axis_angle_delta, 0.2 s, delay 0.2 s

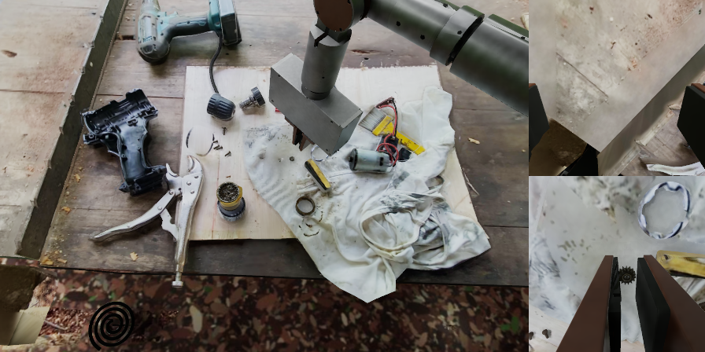R 533 -109 62, -1 1 -100, -76 -65 0, 9. L 459 443 165, 28 0 -96, 62 -77 18, 72. Camera 226 -21 599, 40 -3 -91, -4 -100 2

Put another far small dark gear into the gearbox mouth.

right position: 0.2 0.0 5.1; rotation: -0.15 -0.78 -0.61 0.7; gripper: 0.4
left position: 0.0 0.0 0.0; rotation: -0.53 0.16 0.83 0.1
